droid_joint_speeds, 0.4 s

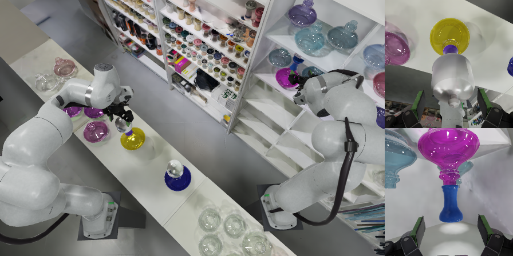R joints 31 -1 -47 -134 152 157 22, 617 -628 290, 93 -5 -38, 6 100 0, 88. L joints -10 -13 -11 -134 -3 107 3, 374 326 268, -22 8 -97, -37 -93 0, 87. Camera -149 -26 1308, 41 -1 -91, -4 -100 -1

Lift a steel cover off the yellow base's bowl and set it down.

[0.00, -0.02, 0.00, -0.01, 0.00, 0.00, -0.01, 0.00, 0.00, 0.04, 0.00, -0.05, 0.00, 0.09, 0.00, 0.00]
